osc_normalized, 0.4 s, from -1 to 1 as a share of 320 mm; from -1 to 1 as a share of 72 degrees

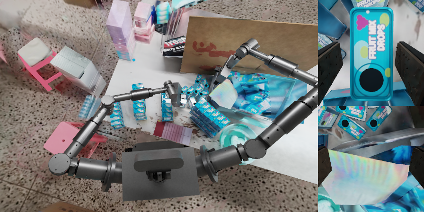R 479 -427 287, 3 5 -100, 80 -60 0, 78. L 407 -194 94, -6 -36 -93, -98 19 -1, 52. Camera -4 -3 1340, 29 -2 -96, -8 -100 0

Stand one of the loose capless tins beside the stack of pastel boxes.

[0.000, 0.000, 0.000, 0.000, 0.000, 0.000, -1.00, 0.003, -0.005, -0.029, 0.000, 0.003, 0.000, 0.35]
